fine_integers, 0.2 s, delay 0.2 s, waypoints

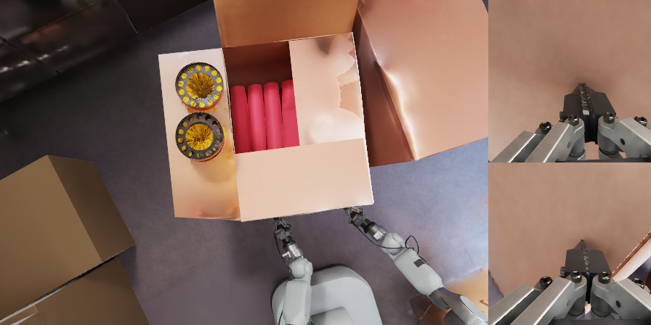R 519 -178 415, 79 48 -38, 60 -73 32, 0. L 558 156 428, 92 15 -37, 31 -86 40, 0. Camera 723 268 1794, 8 -2 -100, -24 -97 0
51855,-17768,41529,-22754,-10974,-16808,0,55780,15640,42822,23625,7494,16593,0

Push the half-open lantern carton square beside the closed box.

54312,-20349,43040,-22896,-10605,-17295,0,57231,12781,44642,23166,7083,16752,0
